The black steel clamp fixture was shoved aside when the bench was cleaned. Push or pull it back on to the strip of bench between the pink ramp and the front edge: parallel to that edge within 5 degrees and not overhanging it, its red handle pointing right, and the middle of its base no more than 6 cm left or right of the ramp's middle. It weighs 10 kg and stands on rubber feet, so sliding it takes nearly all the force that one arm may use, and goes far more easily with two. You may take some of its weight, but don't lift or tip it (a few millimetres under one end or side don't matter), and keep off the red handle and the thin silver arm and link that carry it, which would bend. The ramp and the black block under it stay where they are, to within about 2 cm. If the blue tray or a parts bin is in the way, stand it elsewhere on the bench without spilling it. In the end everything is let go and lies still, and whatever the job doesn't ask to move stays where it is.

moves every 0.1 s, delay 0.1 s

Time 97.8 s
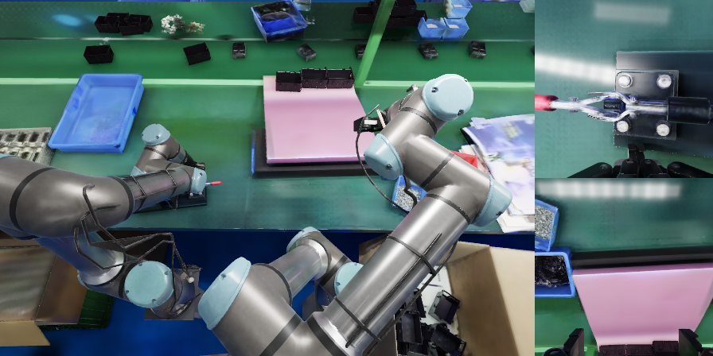C560 R570652375497588548400497500087 L427748388521598504404521484000

L501501494
L501501496
L500500497
L500500497
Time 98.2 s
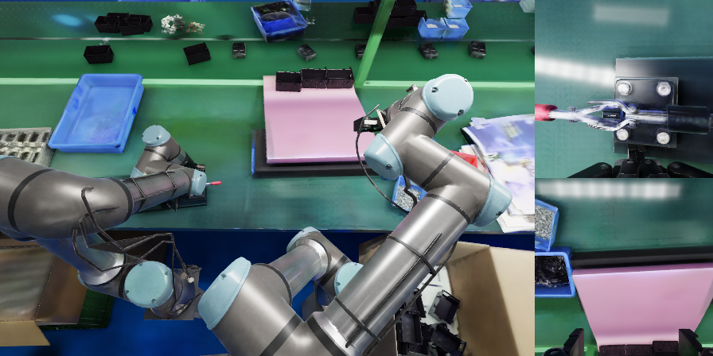C560 R570652375497588548400497500087 L427748387521598503403521485000

L500500498
hold
hold
hold
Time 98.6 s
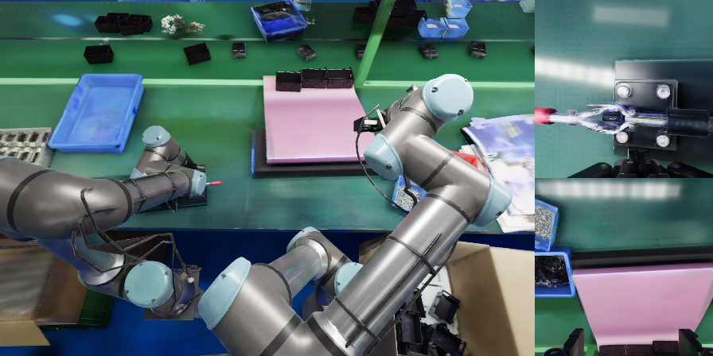C560 R570652375497588548400497500087 L427748386521598503403521485000

L508495456
L516490411
L516492412
L500500500500500500500
L500500500
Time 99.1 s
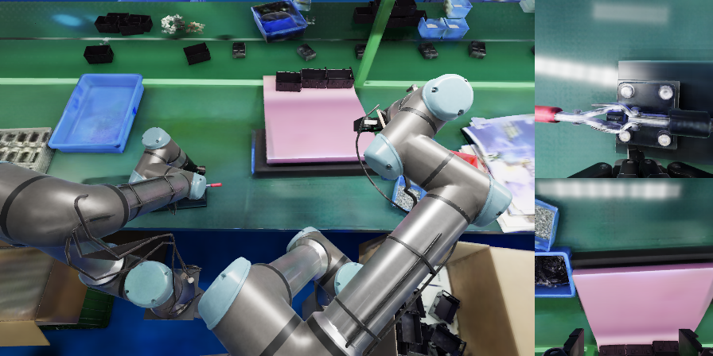C560 R570652375497588548400497500087 L429746383521598505403521486000

L494505514
L492506524
L490507532
L490508531
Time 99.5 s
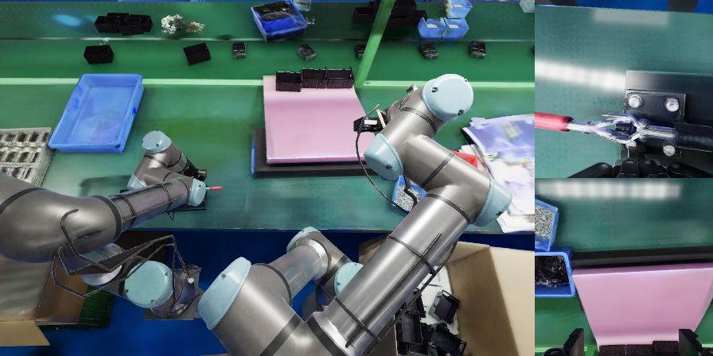C560 R570652375497588548400497500087 L430745381521598504403522486000

L492507523
L493506522
L495504515
L497502509
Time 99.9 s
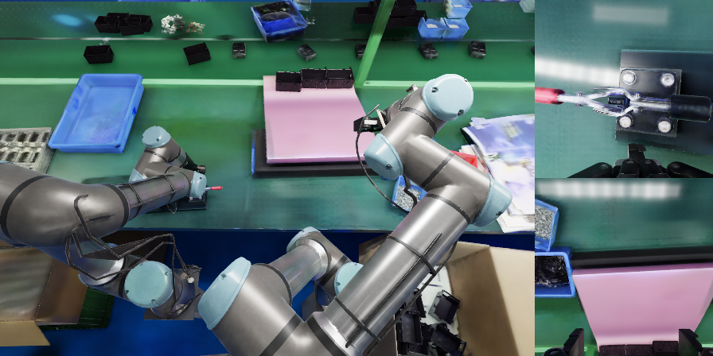C560 R570652375497588548400497500087 L428746385521598504403521486000

L499501505
L499501503
L500500502
hold
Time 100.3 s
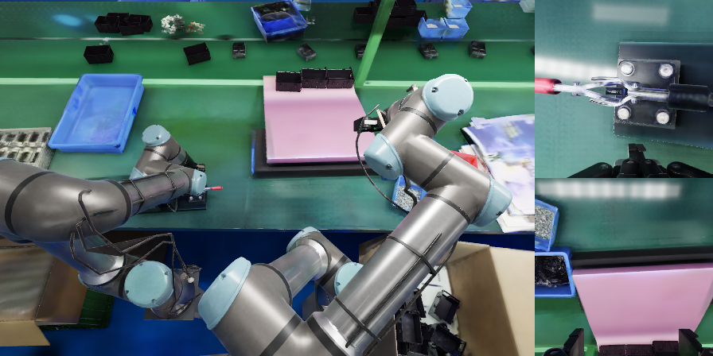C560 R570652375497588548400497500087 L427747387521598504403521486000

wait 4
L502502488500503500500
L503505476499506500500
L503505477499506500500
L502504481499505500500
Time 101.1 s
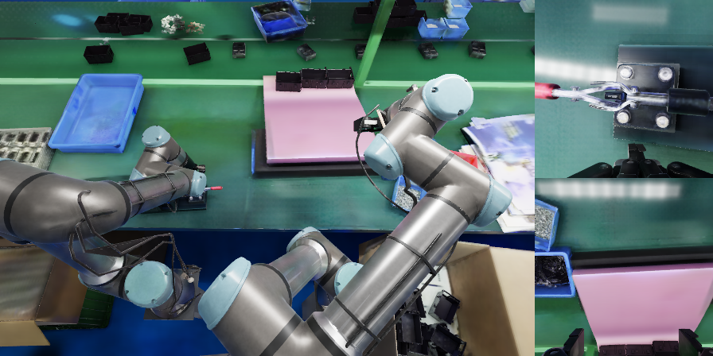C560 R570652375497588548400497500087 L428747385521598503403521487000

L501502488500503500500
L501501494
L501500497
L500501498
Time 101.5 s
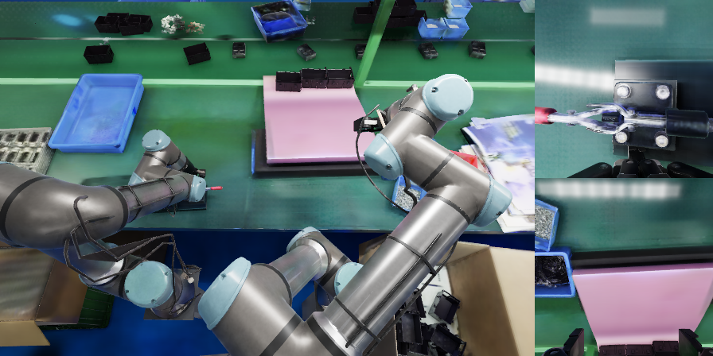C560 R570652375497588548400497500087 L428748382521598503403521490000

L500501498
L500501498
L500501498
L500501498
L500501498
L500501498
L500501498
L500501498
L504496466
L508491435
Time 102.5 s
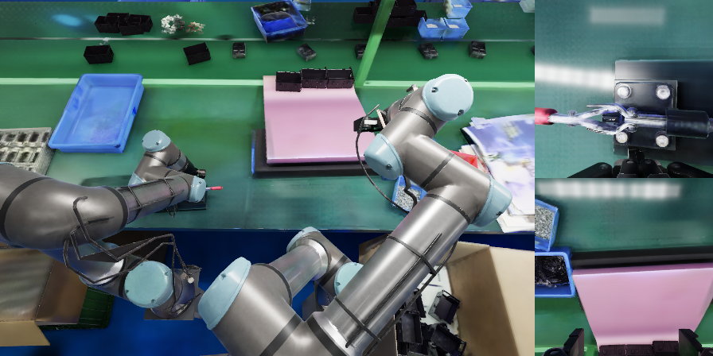C560 R570652375497588548400497500087 L428747382521598504403521491000

L500500500500500500500
L500500500
L501498495
L501498494
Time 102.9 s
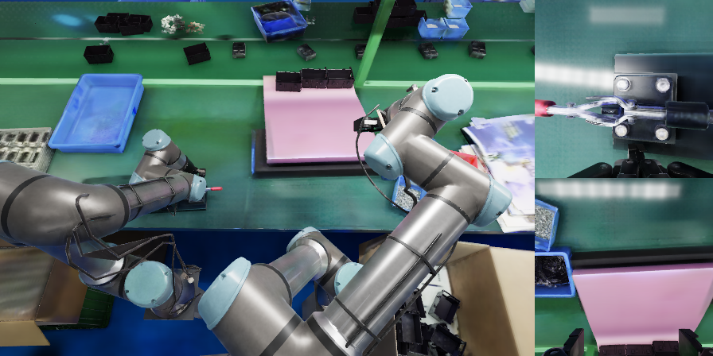C560 R570652375497588548400497500087 L428748383521598503403522491000

L501499496
hold
hold
hold
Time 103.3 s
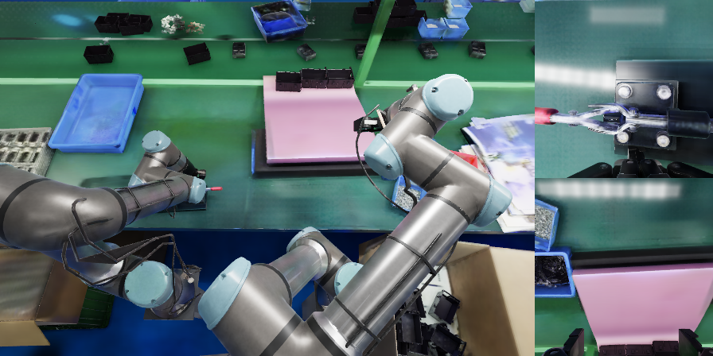C560 R570652375497588548400497500087 L429747382521598504403522491000

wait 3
L500502499498501500500
L500503498497502499500
L500503498497502499500
L500503498
L500502498
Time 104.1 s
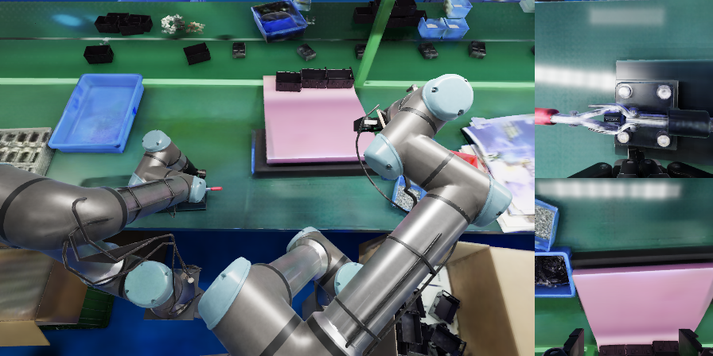C560 R570652375497588548400497500087 L429747382522598503403522492000

L500502498
L500502498
L500502498
L500502498
L500502498
L500502498
L500502498
L500502498
L500502498
L500502498
L503497471
L505492443
L500500500500500500500
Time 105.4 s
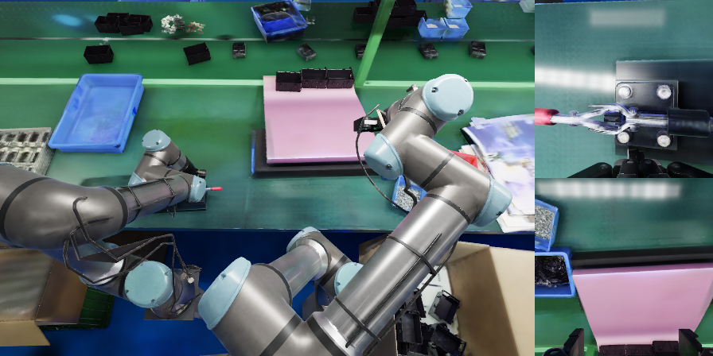C560 R570652375497588548400497500087 L429747381522598502403522492000

L500500500
L498504507
L498504512
L499502511
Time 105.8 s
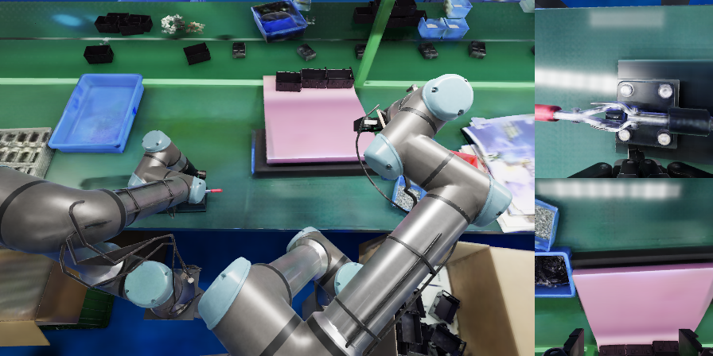C560 R570652375497588548400497500087 L429747380522598502403522492000

L499502508
L499501505
L499500503
L500500502
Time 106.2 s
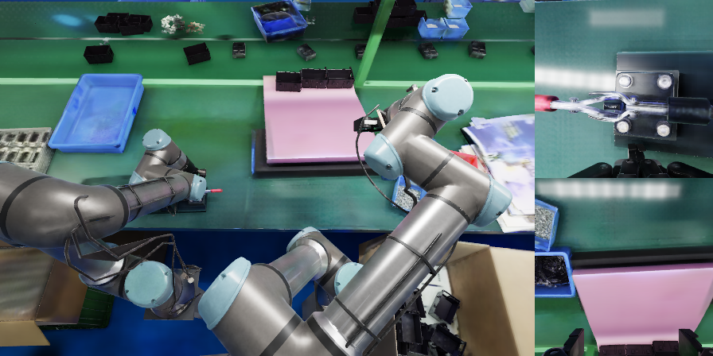C560 R570652375497588548400497500087 L429748382522598502403522492000

L500500502
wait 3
L500501495
L500501489499501500500
L500501488
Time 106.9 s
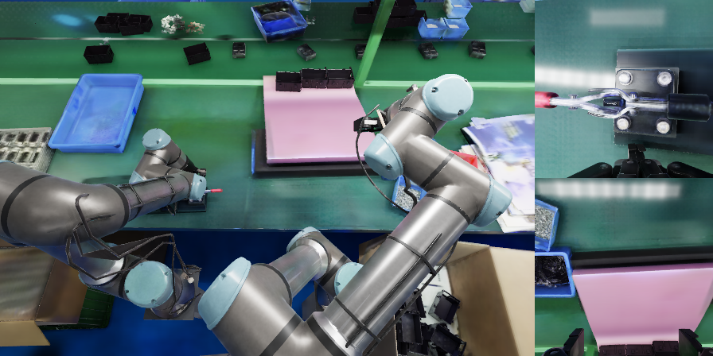C560 R570652375497588548400497500087 L429748383522598502403522492000

L501501490
L501501493
L501500495
L500500497
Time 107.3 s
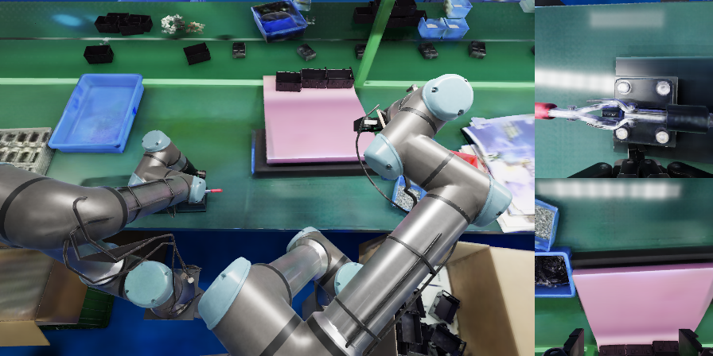C560 R570652375497588548400497500087 L429748381522598501403522493000

L500500497
hold
L502495476
L504490455
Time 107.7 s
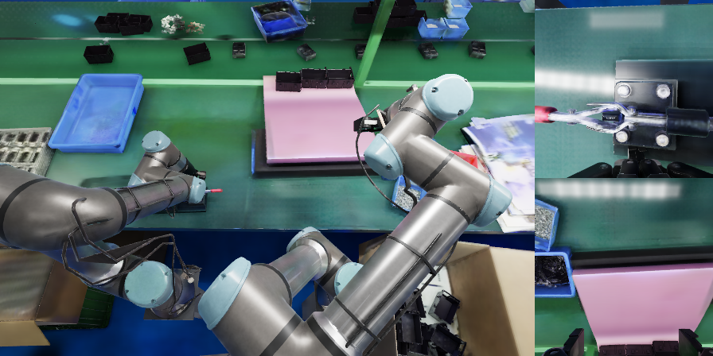C560 R570652375497588548400497500087 L429748380522598501403522493000

L504491456
L500500500500500500500
hold
L499502504
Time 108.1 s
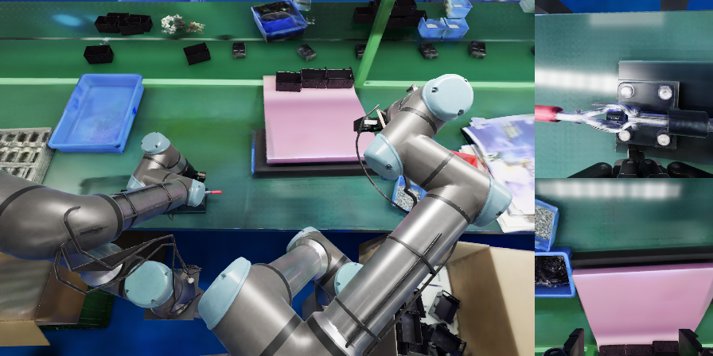C560 R570652375497588548400497500087 L429746379522598503403522494000

L499503509
L499502509
L499502508
L499501505
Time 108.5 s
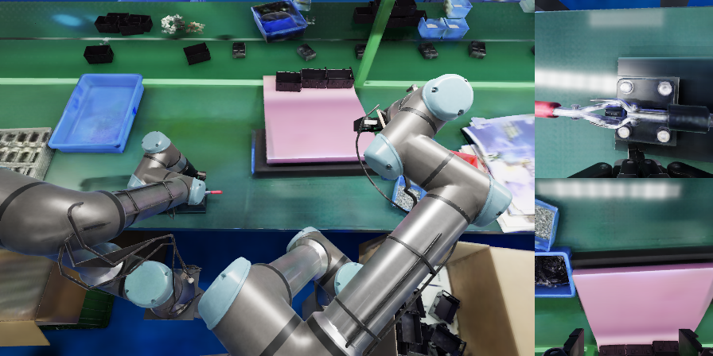C560 R570652375497588548400497500087 L429747380522598502403522494000

L499500504
L499500503
L499500502
hold
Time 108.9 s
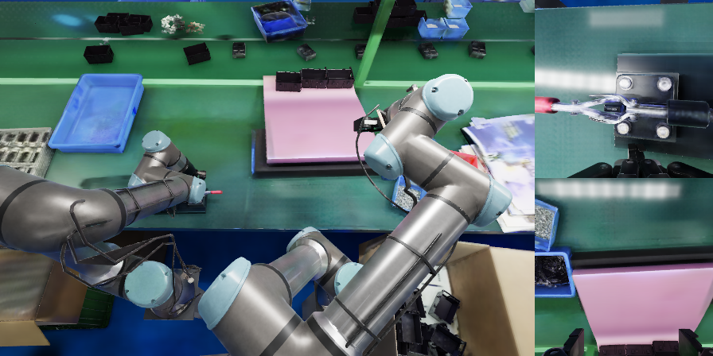C560 R570652375497588548400497500087 L429747380522598502403522493000

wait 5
L501501495500501500500
L501503490499502501500
L501503490
L501502492
L500501495
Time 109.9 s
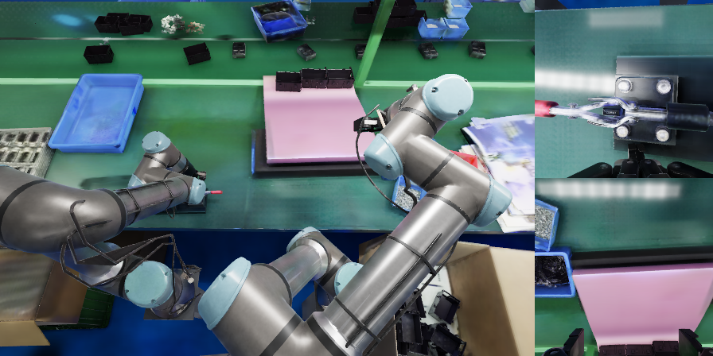C560 R570652375497588548400497500087 L429748379522598502403522494000

L500501497
L500501498
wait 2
L501495480
L502490462
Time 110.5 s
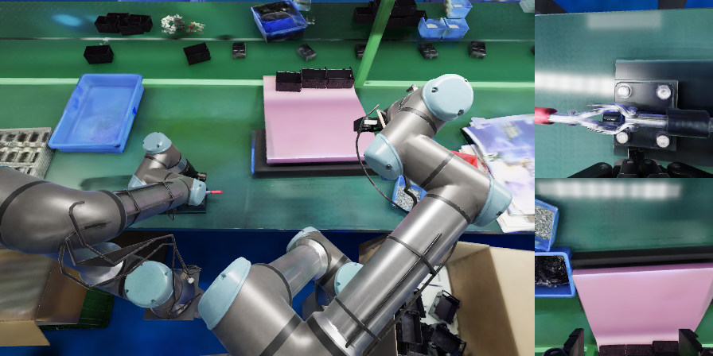C560 R570652375497588548400497500087 L429748378521598501402521495000

L502491462
L500500500500500500500
hold
L499504508
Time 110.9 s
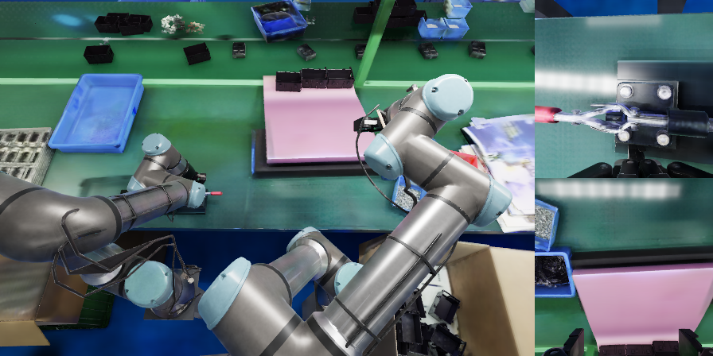C560 R570652375497588548400497500087 L429747377521598502402521495000

L500501507
L500500504
L500500503
hold
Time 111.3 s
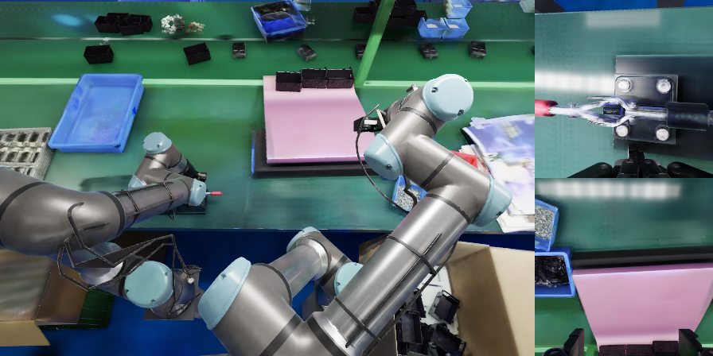C560 R570652375497588548400497500087 L429748379521598502402521495000

hold
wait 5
L500501494499501500500
L501501489499502500500
L501501489
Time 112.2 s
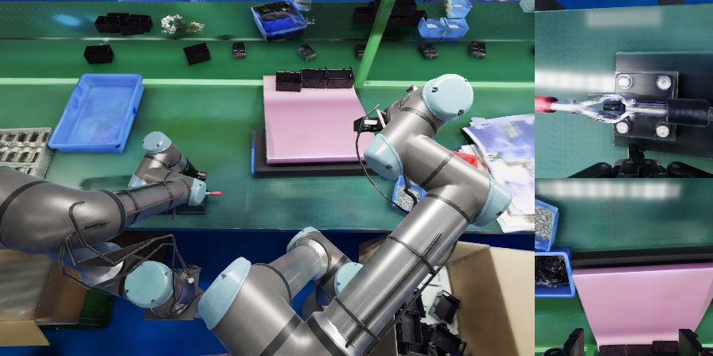C560 R570652375497588548400497500087 L429747379521598502402521495000

L501501491
L500501494
L500501496
L500501497
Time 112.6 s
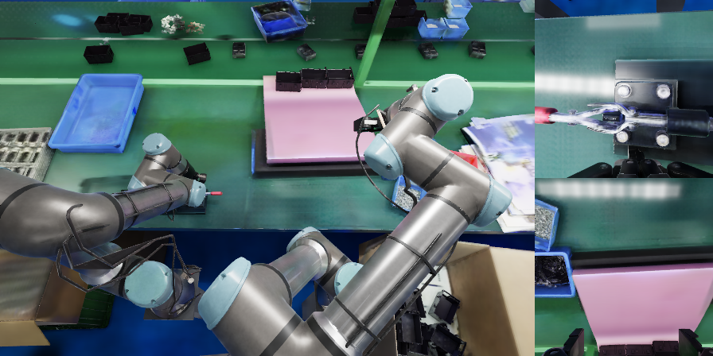C560 R570652375497588548400497500087 L429748378521598501402521496000

L500501498
L500501498
L500501498
L500501498
L500501498
L500501498
L500501498
L500501498
L500501498
L501496482
L502491466
L502491466
L500500500500500500500
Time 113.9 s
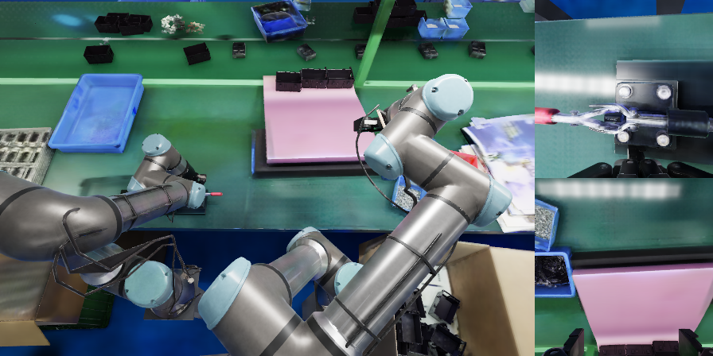C560 R570652375497588548400497500087 L430747377521598502402521497000

hold
L500502502
L499501507
L500500505
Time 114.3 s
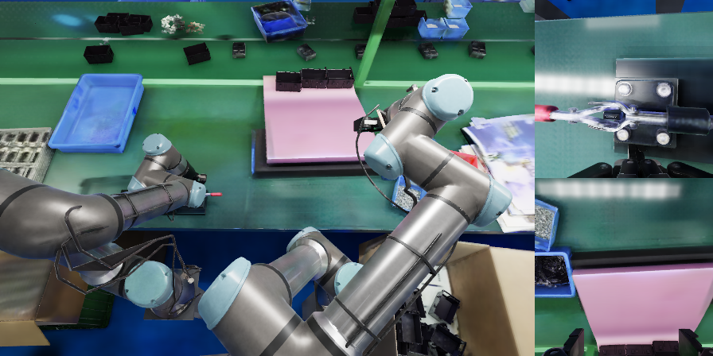C560 R570652375497588548400497500087 L430747377521598502402521497000

L500500504
L500500503
L500500502
hold
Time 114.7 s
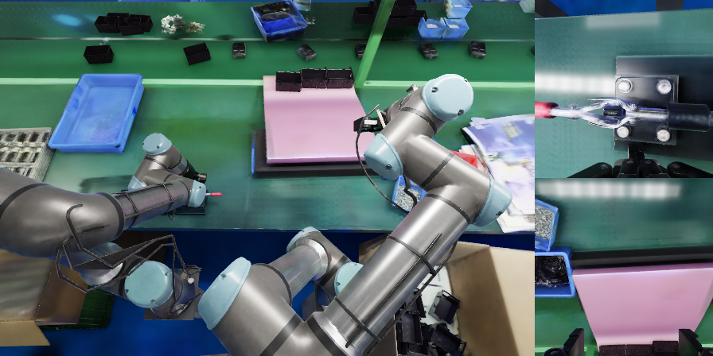C560 R570652375497588548400497500087 L430748378521598502402521497000

hold
L498501498499500500500
L497501495
L498501494
L498501495
L499501496
L499501497
L499501498
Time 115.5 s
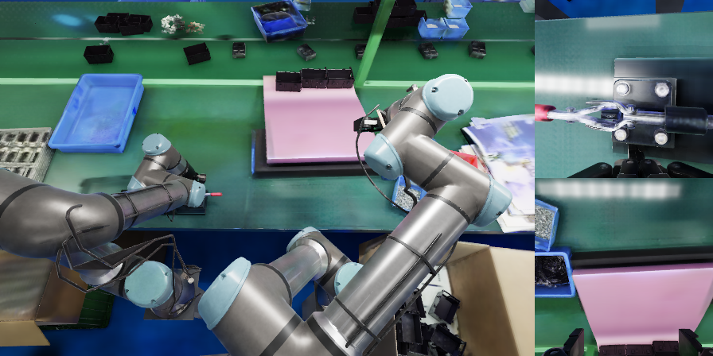C560 R570652375497588548400497500087 L429748377521598501402521497000

L499500498
hold
L501495483
L502490468
L502491468
L501495471
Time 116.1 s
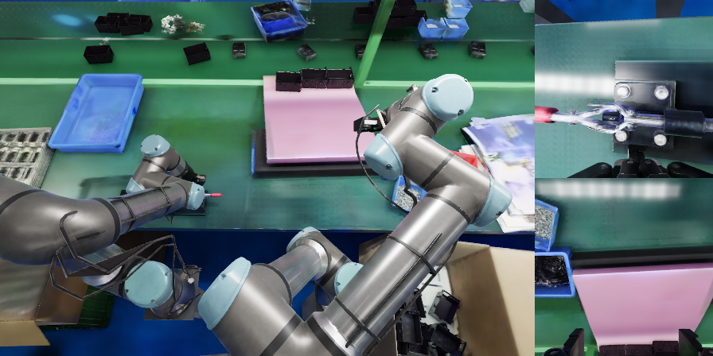C560 R570652375497588548400497500087 L429746376522598503402522497000

L500500500500500500500
L500500500
L499505506
L499508512
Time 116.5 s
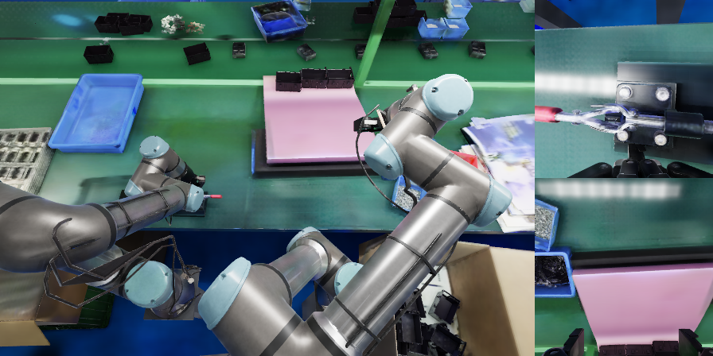C560 R570652375497588548400497500087 L429745375522598503402522497000

L499508512
L500505510
L500502507
L500501504
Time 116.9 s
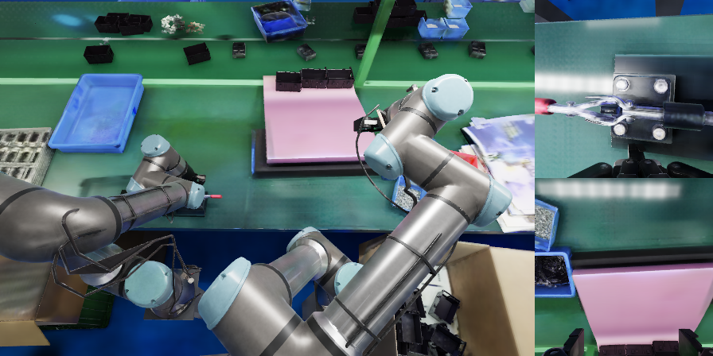C560 R570652375497588548400497500087 L429747377521598502402522497000

L500500503
L501500502
hold
hold
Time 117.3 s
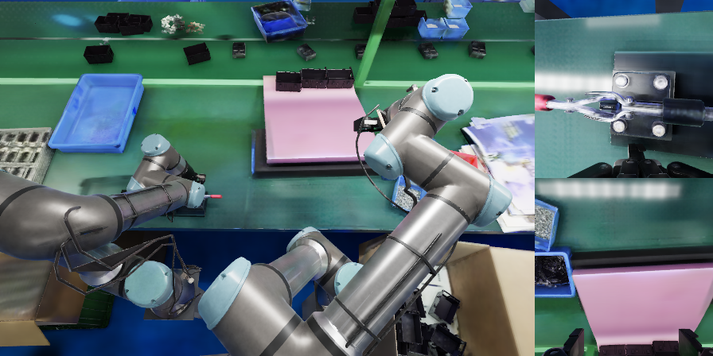C560 R570652375497588548400497500087 L429747377522598502402522497000

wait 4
R491502500499498499500 L501492499
R483504500499495499500 L503483499
R463509499498490497492 L503466500
R446514499497485496492 L502452501
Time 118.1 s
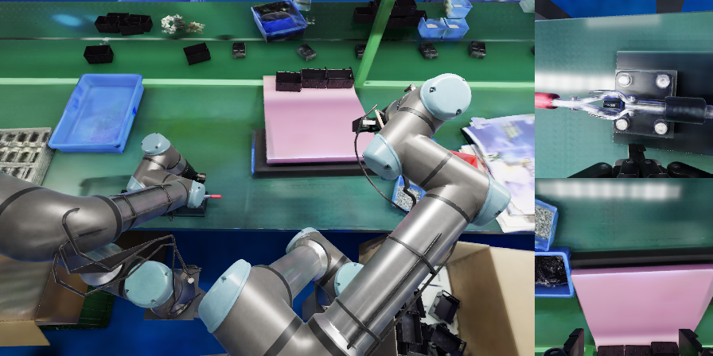C560 R569652375497588547400497499087 L429746377522598503402522497000

R427518498495480495485 L495436501
R414521497494476494485 L488425500
R405523497493474493486 L464438497495487499500
R400525497493473493487 L442455493491473498500
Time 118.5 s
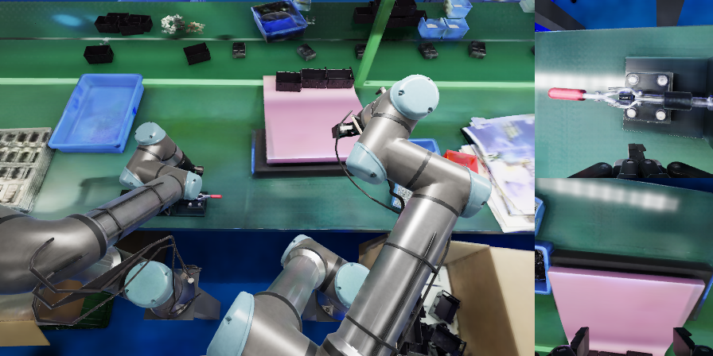C560 R553656374494590544401501484076 L429732378522598502402522497000

R397526496493472493486 L424474490487460497500
R396526496493472492487 L412487488485451496500
R396526496493472492486 L406495487483445496500
R395526496493472492486 L403498486483443495500
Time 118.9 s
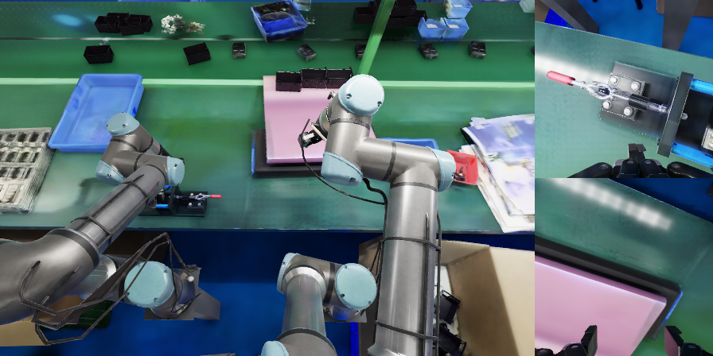C560 R529662373490593536408505461063 L413724376523597500408522468000

R396526496494471492486 L402501486482441495500
R396527495494471493486 L401501486482441495500
R396530494494471493486 L401502486482441495500
R397532494494471493486 L401502486481441495500
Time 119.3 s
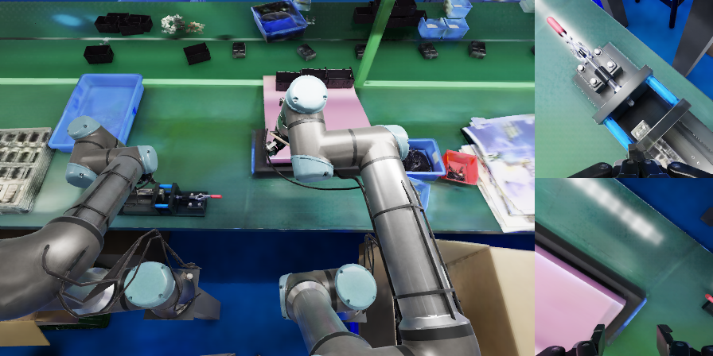C560 R504668371488595528420508440049 L389724372528596498436518426000

R397534493493472492486 L405502486482443495500
R398536492493472492487 L408502486483445496500
R399538491493472492486 L426506489486457497500
R400539491493471493487 L443510491490468498500
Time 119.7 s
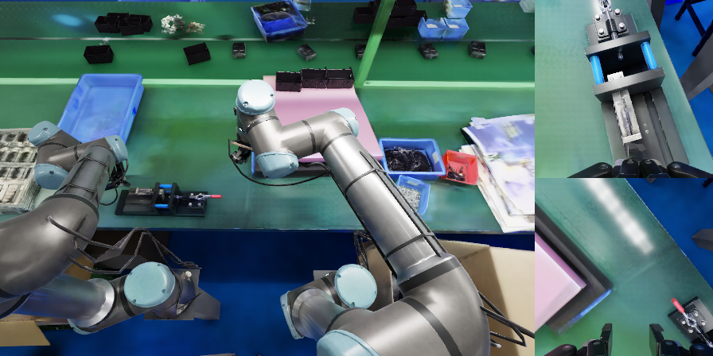C560 R479676369489597520437509422035 L367724369533595499478507403000

R400540491494471493486 L464509494494480498500
R400540491494471493486 L479507496497489499500
R400540491494471493486 L489504497498494499500
R400540490493471492486 L494502498
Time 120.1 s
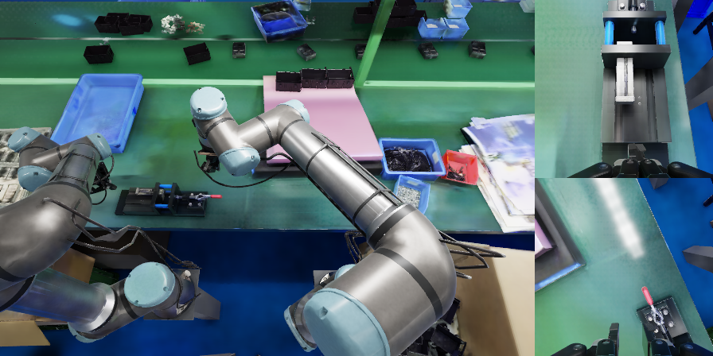C560 R456686367491599512458507409022 L356726367534594500499500400000

R400541490493471492486 L497501499
R401541490493471492486 L498501499
R407540491494473493487
R413538491494475493488
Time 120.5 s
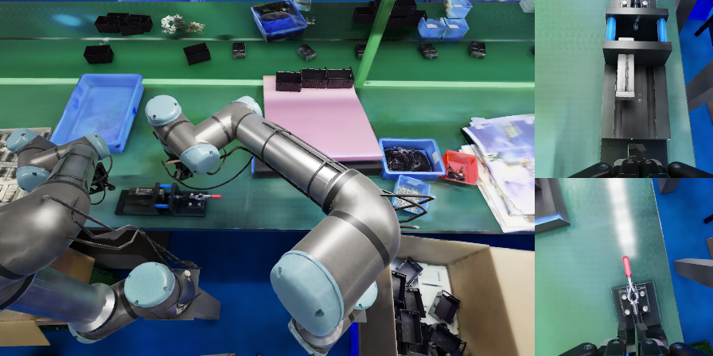C560 R432695364496600505482504402008 L355726367535594500501500400000

R427536493496482495494
R438535494497488497495
R451538495498493498500
R459540497499497499500
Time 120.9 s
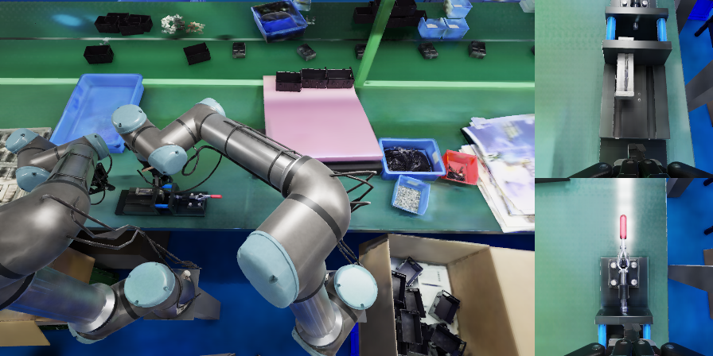C560 R413704362500600501498501400000 L355727367535594500501499400000

R467544498
R472547499
R478544500
R482541500
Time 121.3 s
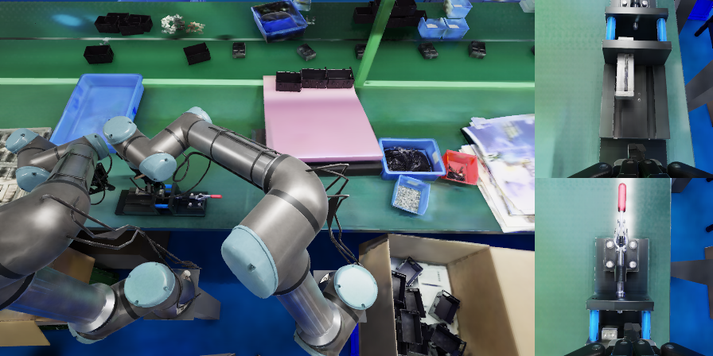C560 R405714361500600500500500400000 L355727367535594500501499400000

R488530500
R493521499
R496512499
R498507499
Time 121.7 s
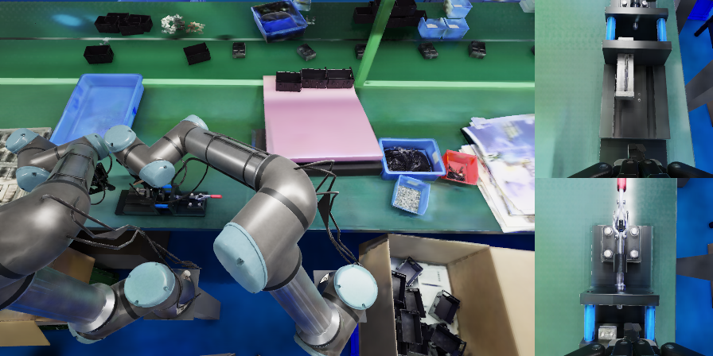C560 R402722361500600500500500400000 L355727367535594500501499400000

R499504499
R499503499
R500502499
hold
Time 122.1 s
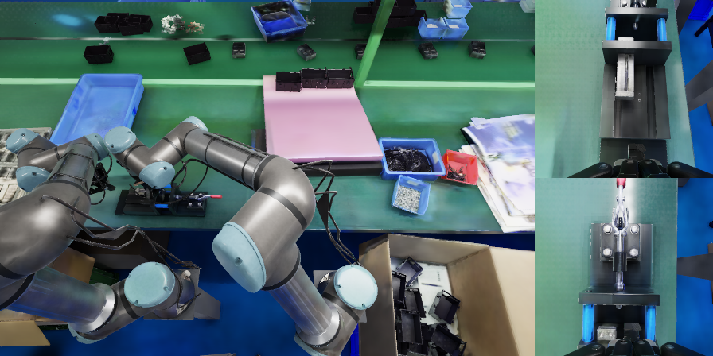C560 R401723361500600500500500400000 L355727367535594500501500400000

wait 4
R500507501 L500508501
R500515502 L500516501500501500500
R499522502 L500529502
R500527502500501500500 L500540503500502500500
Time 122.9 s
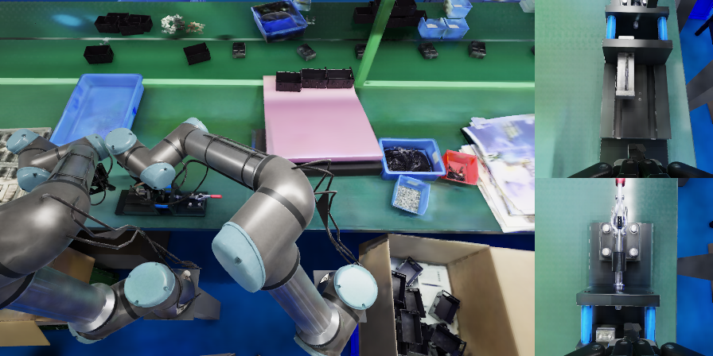C560 R401724361500600500500500400000 L355728367535594500501500400000

R500529502 L500541503
R500529502 L500539502
R500528502 L500535501
R500527501 L500532500
